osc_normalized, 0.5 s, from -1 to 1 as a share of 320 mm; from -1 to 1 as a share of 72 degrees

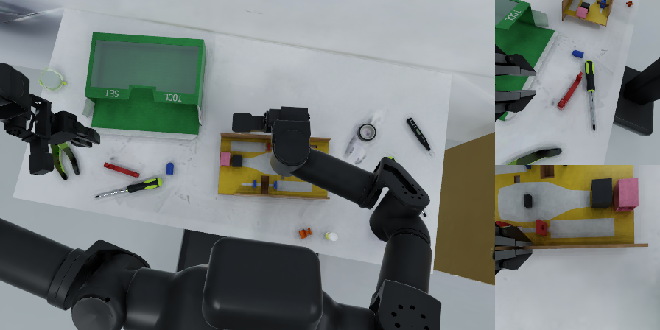R 398 -15 62, 1 1 -100, 99 13 1, 4. L 288 471 135, -4 -47 -88, -38 82 -42, 21. Camera 153 29 1191, 13 3 -99, 17 -98 0

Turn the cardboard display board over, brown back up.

[0.008, -0.053, 0.351, 0.057, -0.008, 0.053, 1.00, 0.022, -0.418, 0.145, -0.351, -0.064, -0.110, 0.63]
